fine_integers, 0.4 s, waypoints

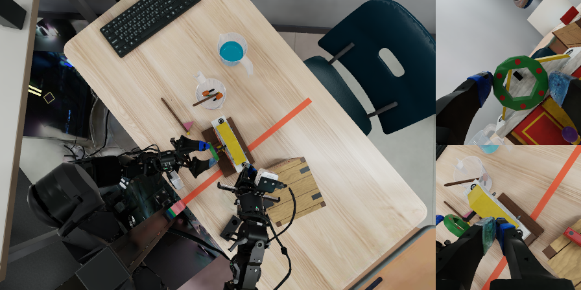R 312 -26 225, 49 62 -61, 56 -76 -32, 0. L 258 59 163, 81 -48 32, -11 -67 -73, 57. Camera 251 21 1074, 4 5 -100, 78 -62 0
31170,-2611,22485,-23436,-5786,-9455,0,25828,5855,16271,-12747,10904,-23143,5666

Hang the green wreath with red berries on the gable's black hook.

31186,-2603,22502,-23424,-5801,-9478,0,25934,5849,16278,-12867,10781,-23141,4206
